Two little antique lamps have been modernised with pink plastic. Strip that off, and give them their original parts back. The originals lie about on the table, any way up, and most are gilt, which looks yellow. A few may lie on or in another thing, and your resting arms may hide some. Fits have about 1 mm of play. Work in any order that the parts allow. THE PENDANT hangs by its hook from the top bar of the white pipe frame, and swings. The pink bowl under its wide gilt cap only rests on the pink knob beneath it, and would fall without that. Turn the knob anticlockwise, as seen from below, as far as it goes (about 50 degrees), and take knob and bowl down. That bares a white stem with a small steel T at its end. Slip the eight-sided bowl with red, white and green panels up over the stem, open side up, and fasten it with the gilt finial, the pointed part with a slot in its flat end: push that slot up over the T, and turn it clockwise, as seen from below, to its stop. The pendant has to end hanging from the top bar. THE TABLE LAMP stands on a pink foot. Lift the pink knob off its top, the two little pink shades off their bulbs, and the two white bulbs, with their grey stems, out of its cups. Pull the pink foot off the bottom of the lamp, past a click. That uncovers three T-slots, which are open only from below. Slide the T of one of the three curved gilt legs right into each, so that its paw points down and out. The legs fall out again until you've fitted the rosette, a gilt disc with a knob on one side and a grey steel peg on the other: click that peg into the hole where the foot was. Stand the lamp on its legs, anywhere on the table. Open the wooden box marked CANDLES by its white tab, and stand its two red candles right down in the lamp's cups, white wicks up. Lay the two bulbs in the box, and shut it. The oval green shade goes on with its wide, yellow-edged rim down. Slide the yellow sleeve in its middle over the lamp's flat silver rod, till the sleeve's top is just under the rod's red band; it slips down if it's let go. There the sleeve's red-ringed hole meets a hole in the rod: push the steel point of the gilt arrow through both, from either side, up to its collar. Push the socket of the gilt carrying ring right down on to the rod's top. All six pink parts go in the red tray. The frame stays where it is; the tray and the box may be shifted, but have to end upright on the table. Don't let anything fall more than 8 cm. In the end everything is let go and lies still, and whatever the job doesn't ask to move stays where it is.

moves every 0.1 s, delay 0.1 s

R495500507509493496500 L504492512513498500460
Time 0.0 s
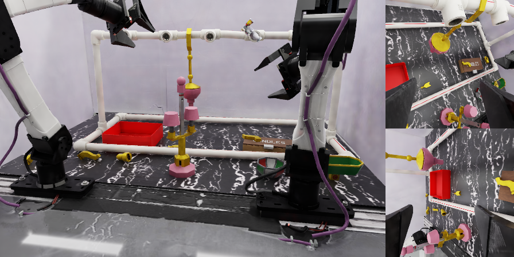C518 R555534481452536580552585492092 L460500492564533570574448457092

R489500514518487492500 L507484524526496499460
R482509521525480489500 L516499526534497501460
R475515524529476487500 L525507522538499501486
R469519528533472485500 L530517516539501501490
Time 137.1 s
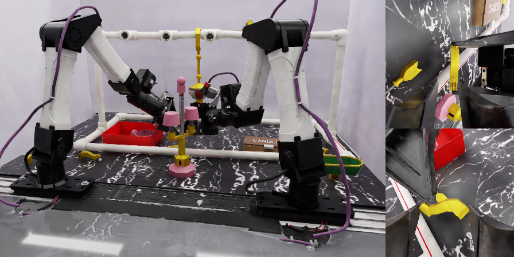C518 R494577485424523560565523573071 L490578487583555508556419480030

L515498508505502501500
L513497508505502501500
L511498508505502501500
L511498509505502501500
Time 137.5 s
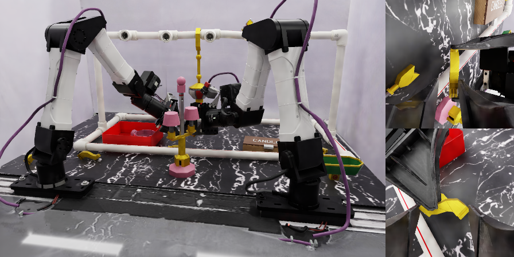C518 R494577485424523560565523573071 L493579486583556506556420479030

L512499509506502501500
L513500507505502501500
L510498506505502501500
L508496508506501501500
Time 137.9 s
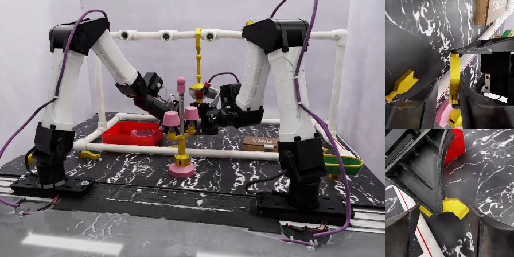C518 R494577485424523560565523573071 L495580486582556505556420479030

L506493509506501500500
L506493509506500500500
L506493508506500500500
L505493508506500500500
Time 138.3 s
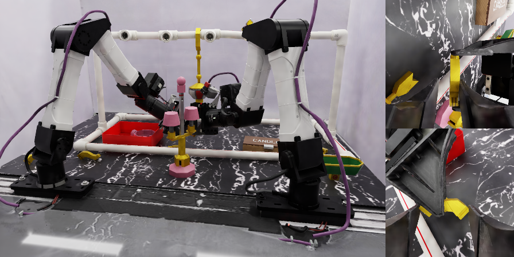C518 R494577485424523560565523573071 L495581486582557504556420478030

L505494507505501500500
L503496505504500500500
L501498503
hold
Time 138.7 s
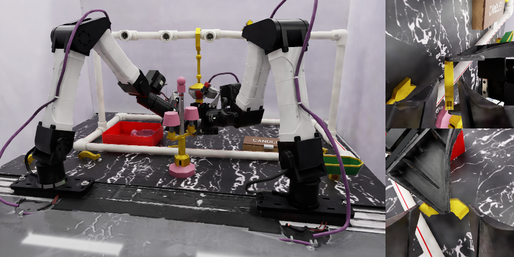C518 R494577485424524560565523573071 L497579489583556507556421474030

hold
L499501498
L499500498
L499501498
L499500498
L499500498
L499500498
L499500498
L499500498
L499501498
L500501498
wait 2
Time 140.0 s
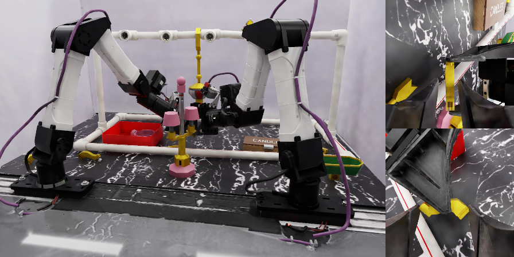C518 R494577485424524560565523573071 L497579489582556507556422474030

hold
hold
L500499500500500500470
L500499501500500500470
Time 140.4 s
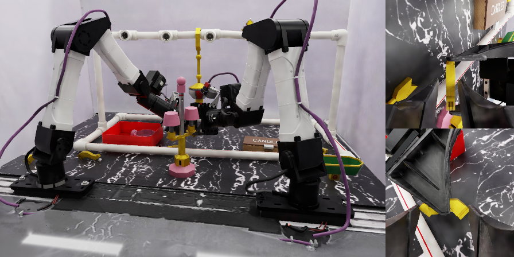C518 R494577485424524560565523573071 L497580488582557507556422474025

L500499501500500500481
L499499501500500500489
L499499501500500500489
L499499501500500500489
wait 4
R500500500500499500514
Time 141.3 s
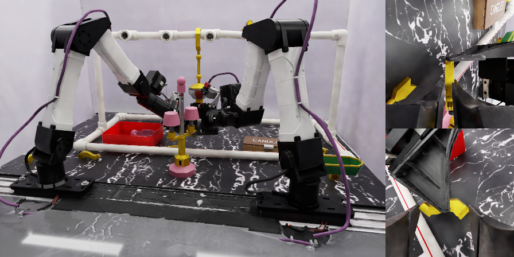C518 R494577485424524560565523573071 L497580488582556507556421474012

R500500500500499500514
R500500498500499499512
R501499496500498499500
R508498490 L501498501
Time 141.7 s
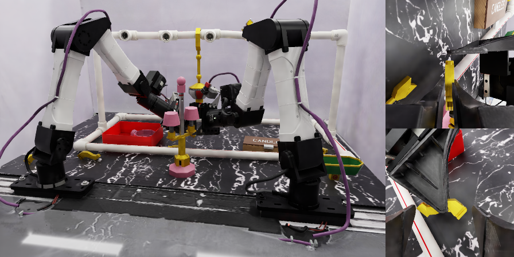C518 R495577485424524560565523572084 L497580488582557506557422475012

R514496483499498499500 L501498501
R525493481495503502460 L501498501
R530490484493508505460 L501498501
R532491488486517510460 L500500503501499501490
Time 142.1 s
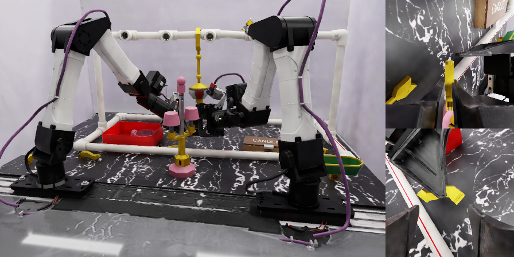C518 R500577482425525562567526570060 L497580488582557506557422474012

R533495489480524514485 L498503505501497503490
R536500489474530518490 L490503507504492508490
R541503490472535520500 L482504508507486513490
R546506491470539522500 L464498495512480521490
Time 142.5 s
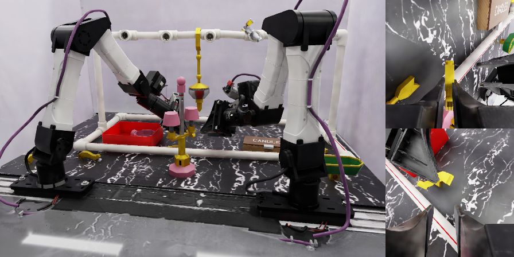C518 R510574478436527572574545550032 L496581489580559509560424475012

R548508490470541523500 L448494481516476527490
R548508489471541524500 L439489463520475530490
R548509488472541525500 L436487456523474531490
R549512487473541525500 L431497456523472531490
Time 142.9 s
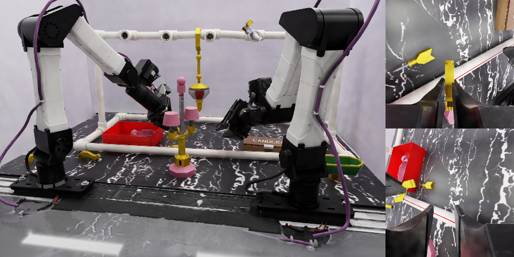C518 R523572475458535584572568508032 L483574481563570534578443474012

R549516485473542525500 L425508459521469531490
R548519483474542524500 L428522461519470530490
R547520481474542524500 L432529460518471528490
R546517482476541524500 L445531464517478525490
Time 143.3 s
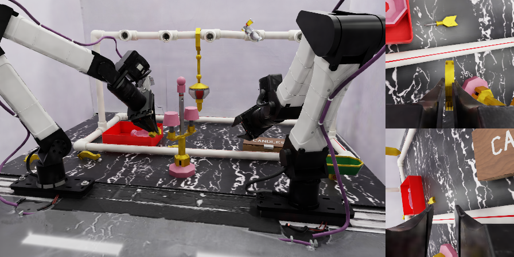C518 R537572473481544588549582469032 L469571464540570559591467477012

R545515482478540524500 L454529470517482522490
R543514485481538522500 L464524482516487519490
R540511488483536520500 L472521488514491516490
R536505496488532516500 L476516498511492512490
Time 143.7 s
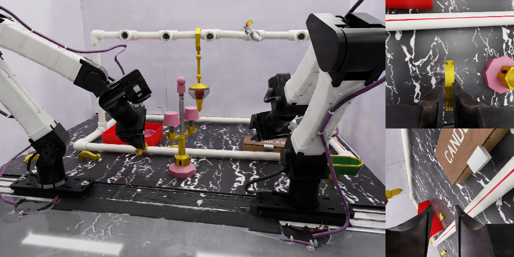C518 R550574469501557582513581443032 L462578450525569568597486479012

R532498503493527513500 L479511505509492509490
R524503503494520508500 L481506509508492506490
R517513499493514505500 L483505509507494506490
R510514498493508502500 L485506508506495506490
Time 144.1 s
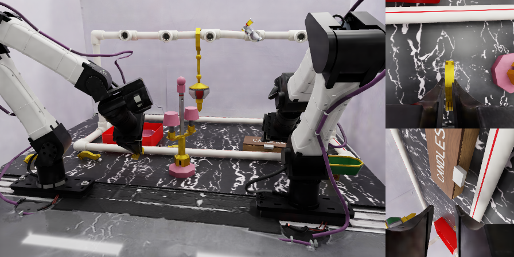C518 R558576468512564576487576437032 L460579448521567571598490481012

R506510498495505500500 L485506507506496506490
R505504499497503499500 L487505506505496506490
R505503499498503498500 L491503505504497504490
R505503499498502498500 L495500504503498502490
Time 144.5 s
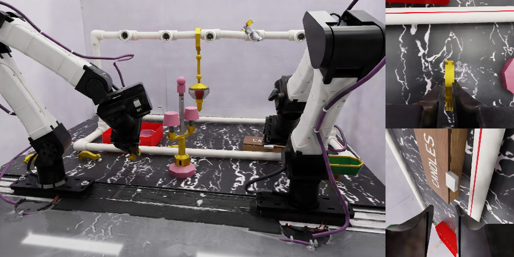C518 R559578468513567573483574435032 L457581449516566573598494483012

R504503499498502498500 L498499503
R503503499498501498500 L500499501
R503503500
R501502500
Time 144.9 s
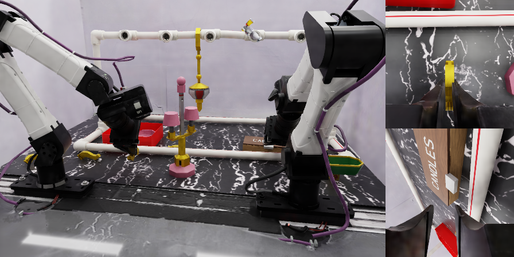C518 R560578468515567572483574435032 L456581450514564576599497485012

hold
R500498501
R500497502
R499497502
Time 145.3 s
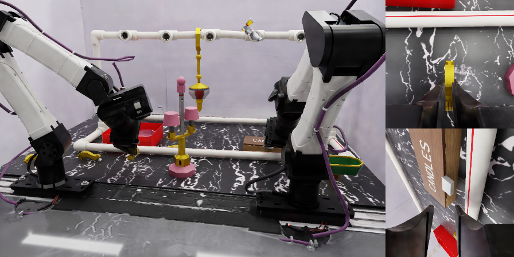C518 R560579467516569571483573433032 L456581451514564576599497485012

R499497502
R499497502
R500497502
R500498502
R499499501
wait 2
L501506499
L501510499
L501514499
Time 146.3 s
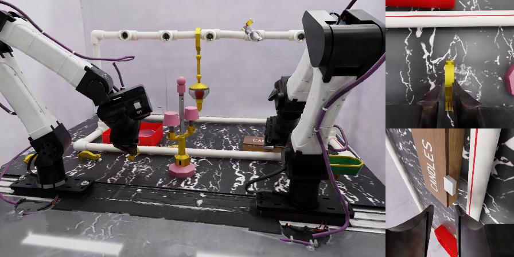C518 R560579468516568571483573434032 L456581450514564576599497485012

L500513500
L502512500
L503510500
L503511500
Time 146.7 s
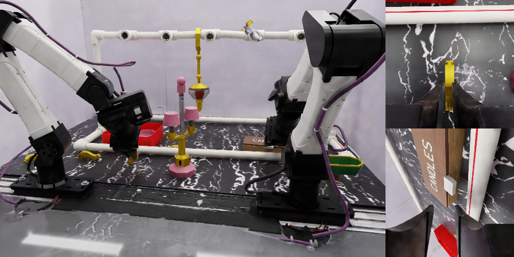C518 R560579468516568571483573434032 L455584450513564576599498485012

L502512500
L502511500
L502508500500500498514
L502505500500500498514
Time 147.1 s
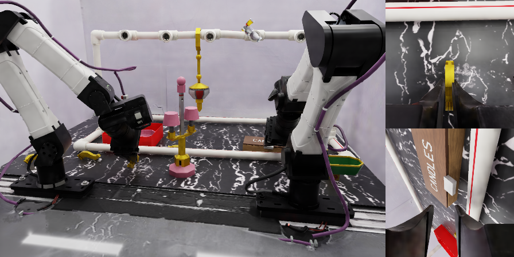C518 R560579468516568571483573434032 L455587450513564576599498485012

L502503500500500498513
L501503500
L500503500
L499503499
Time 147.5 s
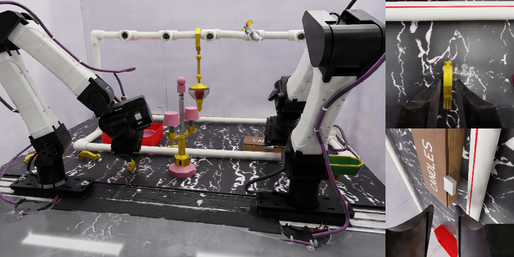C518 R560579468516568571483573434032 L456588450514564576599496485024

hold
hold
hold
hold
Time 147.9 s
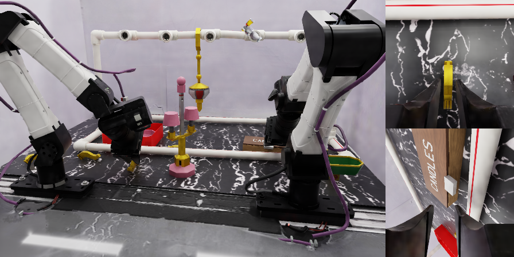C518 R560579468516568572483573434032 L456588450514564576599496485024

hold
R501505503497501501500 L498494493
R502510506494501501500 L497489487
R502510507494501501500 L496488486
R502508509495501501500 L497483489
R503506509496501501500 L498480493501497499500
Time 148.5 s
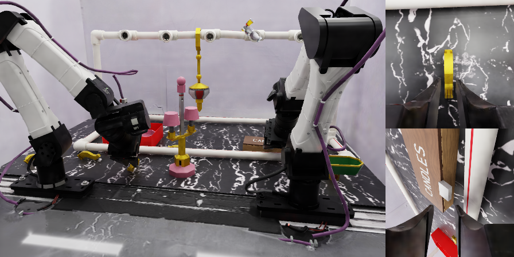C518 R560582469515572567483569430032 L455588446515565574598497482024

R503506509496501500500 L498480494
R503505507497501500500 L498482497502498499500
R503504505497502500500 L498485500502498500500
R504504505497502500500 L498488502503498500500
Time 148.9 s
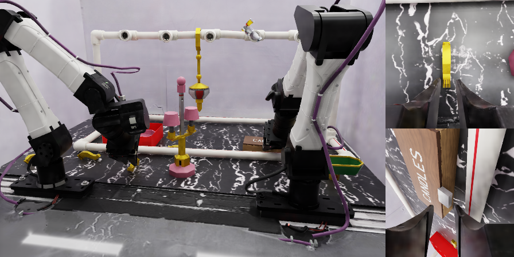C518 R560584471515575564483566427032 L455586443515566574598496483024

R504506506496502500500 L501488503503498499500
R505508505495502500500 L502488503503499499500
R504507503496502500500 L503488504503499499500
R504504500497502500500 L503489504
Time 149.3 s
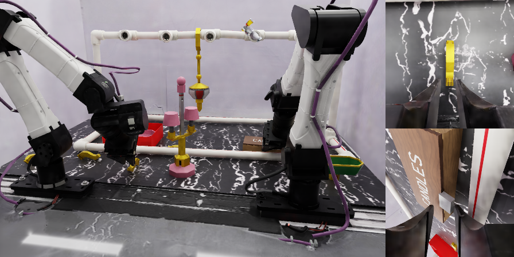C518 R561586473515577562483564425032 L454586443514566574599496484024

R504502498 L503490504
R504501498 L501494503
R504501498 L500497502
R504501498
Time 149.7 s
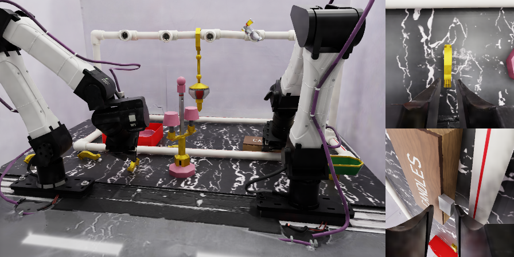C518 R561587474515578561483563424032 L455583443515564575599496484024

R504501498
R503502497
R502502497
R501502497
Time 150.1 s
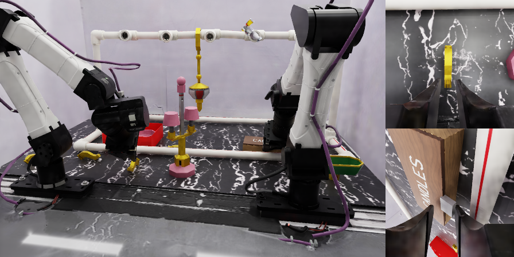C518 R561586474516578560482562424032 L455583444514564576599496485024

R501501498
hold
hold
hold
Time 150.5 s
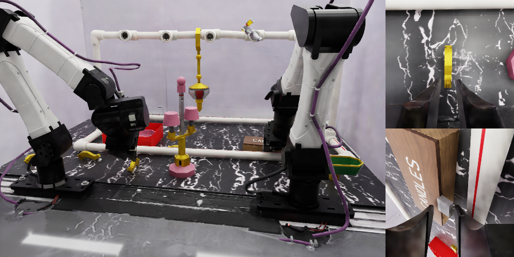C518 R561587473516579559482561423032 L455583444514564576599496485024

hold
R500497497498500501500 L496491498499503504524
R500495494495500501500 L491482497498505509524
R500489495495500501500 L495469495497509508517
R499483498496499501500 L498462492496513508500
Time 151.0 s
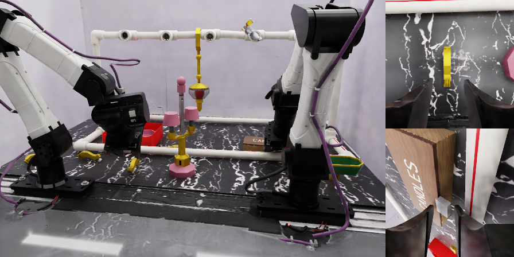C518 R562587473516580557481560422032 L455580444515564576599497483047

R498484499497499501500 L498469491495513507500
R499481503497499502500 L501468489494515508500
R500476508497499502500 L503466488494518510500
R501472513 L505462486493519509500
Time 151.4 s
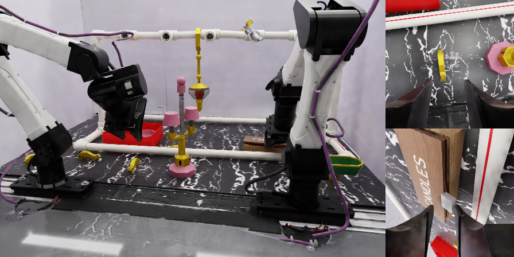C518 R563582473517582554481557420032 L458565442523565573596497472048

R500472516499498502500 L506460486493520506500
R498481512498497502500 L502470488493517506500
R498489511496497503500 L504473489494517505500
R498492512495497503500 L508473489494517505500
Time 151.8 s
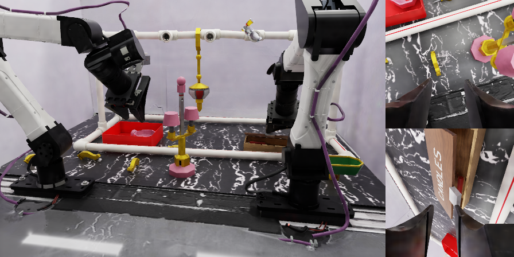C518 R565572480518581555479558421032 L461551440534567566590497457048

R498494512495497503500 L512473489494516503500
R498493515496496503500 L520472490495516502500
R498494516496496503500 L527476490495517503500
R498496515496496503500 L528481491496516503500
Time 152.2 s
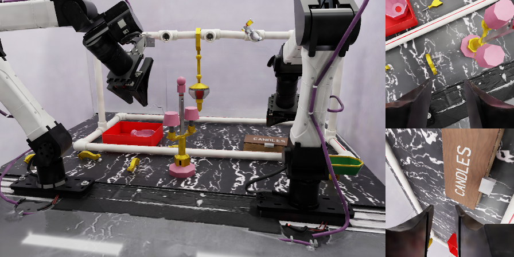C518 R566568485517583553478556420032 L465540438542568560584495446048

R499498517496496502500 L533482492496516503500
R499500518496496502500 L535483492496516502500
R499501517496496503500 L535484493496514500500
R499502517496496503500 L533487495496512500500
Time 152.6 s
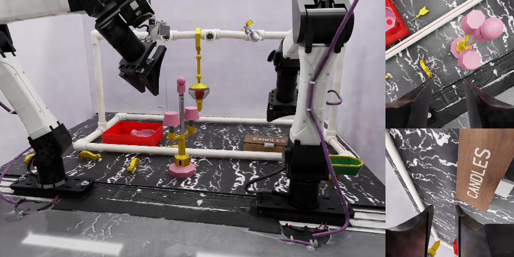C518 R568566492517584552478554419032 L474533438546570554577497437048

R498503515497496503500 L530490496496511499500
R497504514497496502500 L528489497496509498500
R496504512497496502500 L525491497497508497500
R496504508498496502500 L521493497497507497500
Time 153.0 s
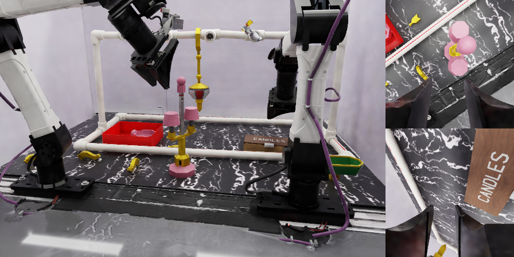C518 R569566497517585550478553418032 L481529438549572550573498432048

R496505507498496502500 L519495497497506497500
R496505506498496502500 L518495498497505497500
R497505508498497503500 L518495499497504496500
R497506508498497503500 L518496499497504496500
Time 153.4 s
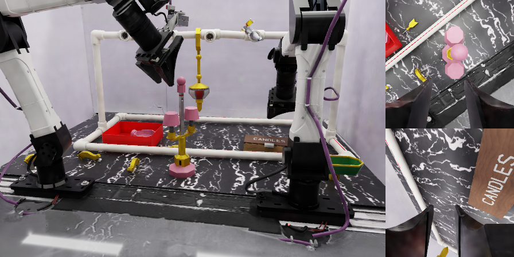C518 R570566500517585549478552418032 L483528439550572548571498429048

R497506508499497503500 L518495499497504496500
R496506506499496502500 L518495498497504496500
R494504504499496502500 L516496497497503496500
R494502503499496502500 L513498497497503496500
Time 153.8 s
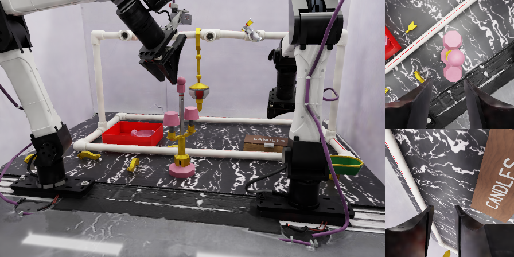C518 R571568502516586548477551417032 L485527439550572548570498429048

R494501502500496502500 L511499497497503496500
R494502501499496502500 L511499497497503496500
R494504500499497502500 L511499497497503496500
R494504500499497502500 L510499497497502497500
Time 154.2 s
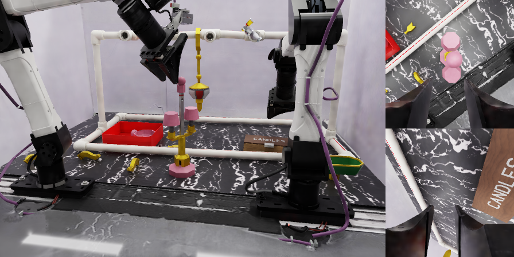C518 R571567503516586549478551417032 L486526439552572547570497428048

R496503500 L507500497498502498500
R497501500 L504501498
hold
hold
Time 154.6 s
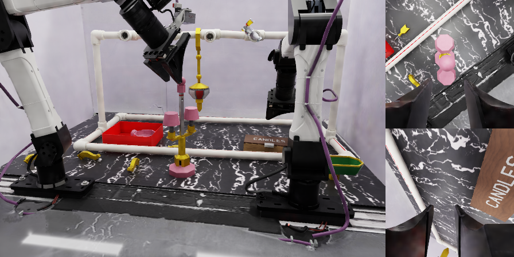C518 R569568503513586549479550416032 L488526438554571544568494427048

hold
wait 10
R500492502509500498500
R500485504519500496500
R497486484524501495500
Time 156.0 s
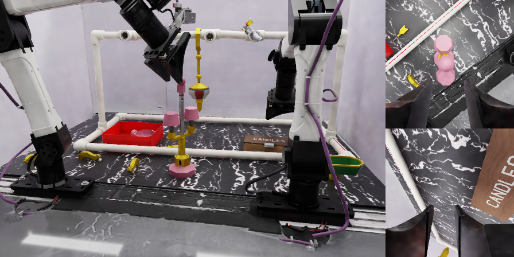C518 R569568503513586550480552417032 L489526438555571544568493427048

R493485464528501494500
R490483448531501493500
R489483443534501492500
R487496450530500493500
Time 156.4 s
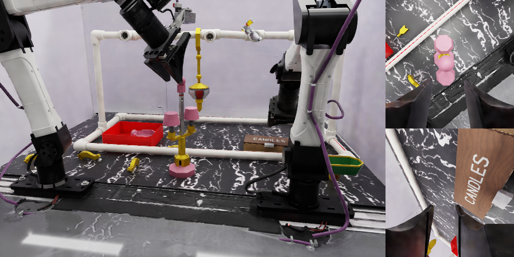C518 R567570487516575565482567428032 L489526438555571544568493427048

R489508458526500495500
R493521473515501497500
R497531480506501498500
R499517493504502499500
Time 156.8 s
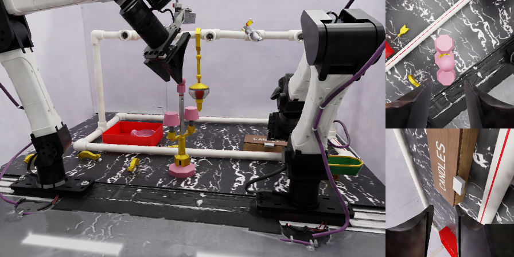C518 R563577470518562576486578439032 L488526438554571544568494427048

R501506500505502499500
R501497503506502499500
R501496502505502499500
R500500499503501499500
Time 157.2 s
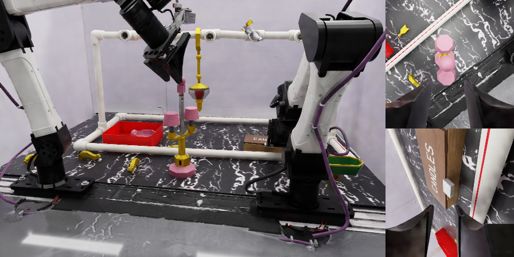C518 R563579470518561577487579440032 L488526438554571545568494427048

R500502498
R500501498
hold
hold
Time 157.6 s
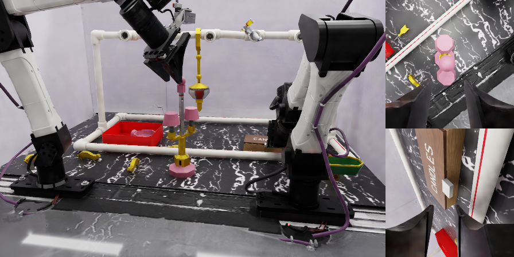C518 R563580469519560578487580441032 L488526438554571545568494427048

hold
hold
hold
hold
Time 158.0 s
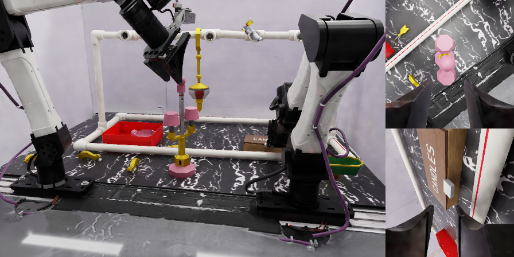C518 R563580470520559578487580442032 L488526438554571545568494427048

R501505505499500501500
R503510509497501501500
R503510509
R503507512
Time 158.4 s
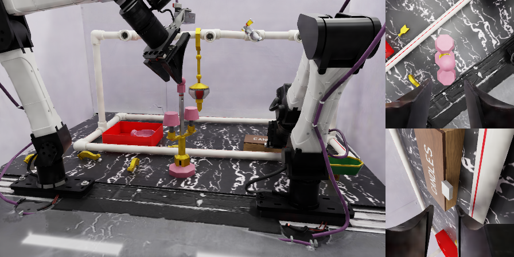C518 R563582470520562576486579440032 L488526438554571545568494427048

R504497518502500500500
R504498519
R504497517501500500500
R503497515
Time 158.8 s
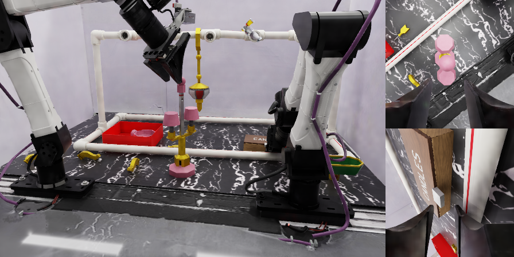C518 R563585471520563575486577438031 L488526438554571545568494427048

R503497515500500500500
R504499516
R504500516
R504499514500500500500
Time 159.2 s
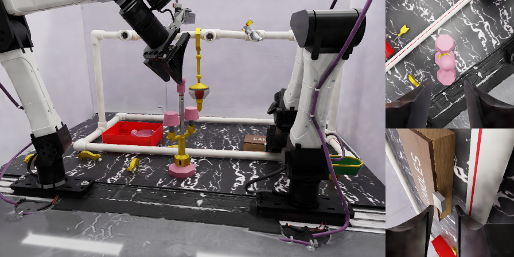C518 R563586473519564574486577438031 L488526438554571545568494427048

R504498511
R504498509
R504497508
R503497507
